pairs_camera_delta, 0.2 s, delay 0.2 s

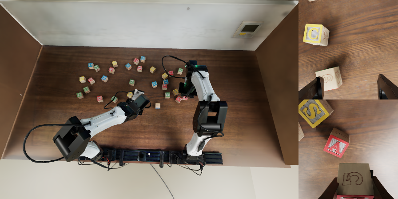R 214 -19 900, -3 44 90, 98 18 -5, 30. L -80 27 907, -1 -20 98, 96 26 6, 56. Camera 933, 0 -36 -93

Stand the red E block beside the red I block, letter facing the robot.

R: position x=-47 y=+23 z=-17 rotation rx=+9.3 ry=+0.9 rz=-0.1 grip=-10 | L: position x=-16 y=-25 z=-17 rotation rx=-5.5 ry=+1.8 rz=+4.1 grip=-1
